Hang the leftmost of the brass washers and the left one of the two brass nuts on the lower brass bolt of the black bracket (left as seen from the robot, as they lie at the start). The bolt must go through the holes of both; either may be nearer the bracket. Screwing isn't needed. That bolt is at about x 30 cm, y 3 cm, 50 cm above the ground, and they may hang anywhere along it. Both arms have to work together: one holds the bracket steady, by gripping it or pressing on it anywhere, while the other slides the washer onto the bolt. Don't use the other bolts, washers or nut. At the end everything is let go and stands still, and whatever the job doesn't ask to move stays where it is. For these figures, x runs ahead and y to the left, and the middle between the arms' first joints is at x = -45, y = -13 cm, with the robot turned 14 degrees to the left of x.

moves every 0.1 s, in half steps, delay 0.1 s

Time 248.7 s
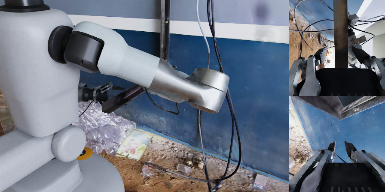C526 R537630555535541584544414524029e546576410 L482628516599500488500400500075e357561560

R494560465488508517500
R494564466487508515500
R492572465486508518500
R499542480492506510500
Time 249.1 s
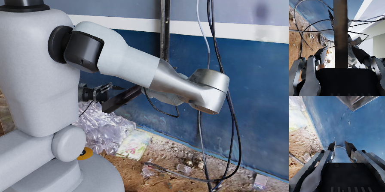C526 R535642549533552579555422528029e545576409 L482628516599500488500400500075e357561560

R499542480492506510500
R496558474489508515500
R493570469486508518500e499504504
R495544481492504510500e502496508
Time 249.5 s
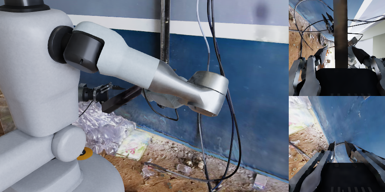C526 R534654543531562572566432531029e545578409 L482628516599500488500400500075e357561560

R498542482492504508500
R496558474489508515500
R493570469488510517500
R497546480492506510500
